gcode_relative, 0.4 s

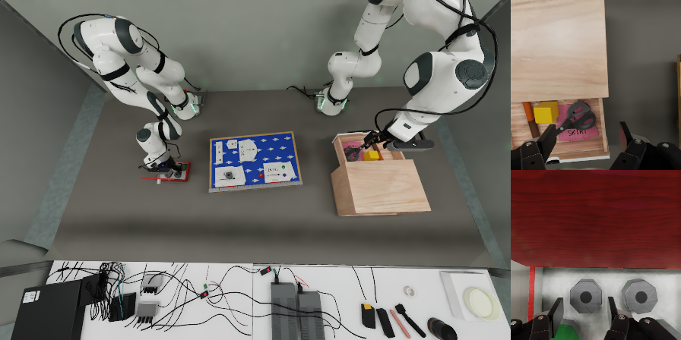R 486 -513 39, 20 0 -98, -2 -100 0, 52. L 502 505 396, 0 0 -100, 0 -100 0, 72. Camera 833 38 1054, -33 -4 -94, 0 100 -4

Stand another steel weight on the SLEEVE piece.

T1 G91 G1 X1.9 Y-0.9 Z-9.7 A0.0 B0.0 C0.0 S52.5
